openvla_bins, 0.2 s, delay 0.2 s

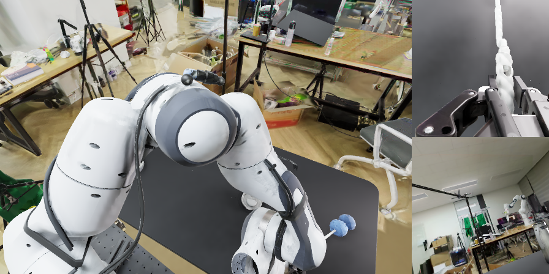R 291 390 770, 60 28 75, 49 61 -63, 22. Camera 901, 0 -71 -70

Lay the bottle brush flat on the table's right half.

129 138 138 128 128 128 0
